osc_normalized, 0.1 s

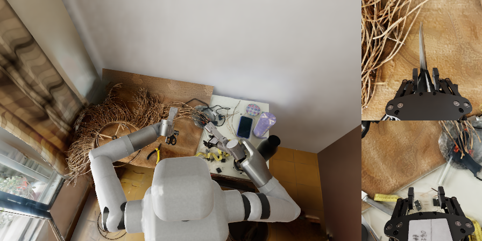R 410 -169 119, 58 36 -73, 61 -79 10, 40. L 493 34 75, 39 -11 -91, -27 -96 0, 25. Camera -94 18 1224, 50 -3 -86, -7 -100 0

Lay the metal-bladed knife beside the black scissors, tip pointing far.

[-0.031, 0.036, -0.024, -0.039, 0.023, 0.093, -0.13, -0.009, 0.041, 0.001, 0.000, 0.000, 0.000, 1.00]
